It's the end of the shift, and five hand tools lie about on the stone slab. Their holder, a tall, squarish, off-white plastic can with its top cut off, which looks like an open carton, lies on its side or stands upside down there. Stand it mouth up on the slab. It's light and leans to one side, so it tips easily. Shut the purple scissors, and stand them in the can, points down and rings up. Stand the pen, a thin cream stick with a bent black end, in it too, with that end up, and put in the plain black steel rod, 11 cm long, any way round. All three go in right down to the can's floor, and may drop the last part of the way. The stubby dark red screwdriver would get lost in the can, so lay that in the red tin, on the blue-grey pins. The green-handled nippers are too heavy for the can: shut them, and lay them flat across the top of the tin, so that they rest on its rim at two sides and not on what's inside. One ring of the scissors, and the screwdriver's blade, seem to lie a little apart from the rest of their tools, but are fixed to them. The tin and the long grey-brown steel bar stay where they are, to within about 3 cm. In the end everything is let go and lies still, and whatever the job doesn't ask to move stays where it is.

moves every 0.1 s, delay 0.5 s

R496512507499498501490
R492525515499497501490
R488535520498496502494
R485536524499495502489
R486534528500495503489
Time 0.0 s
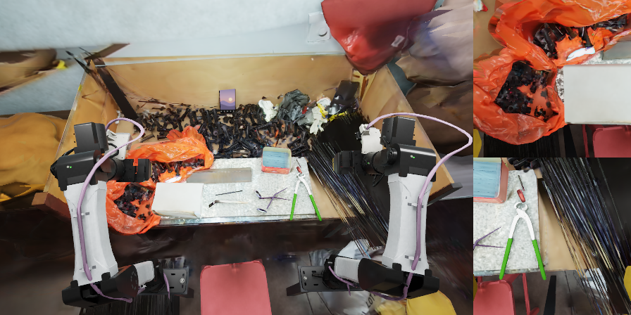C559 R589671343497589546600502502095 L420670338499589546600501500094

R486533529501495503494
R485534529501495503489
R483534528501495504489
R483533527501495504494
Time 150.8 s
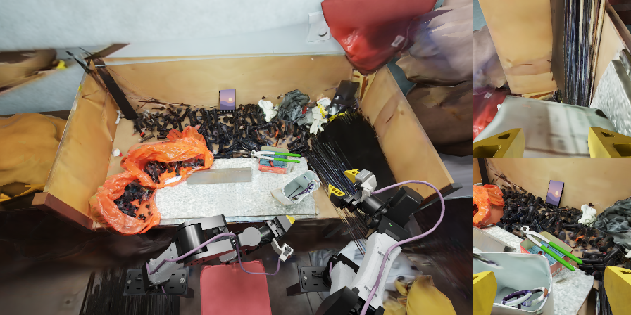C559 R579684338441518579579492561069 L550724315589507546494600498039

done
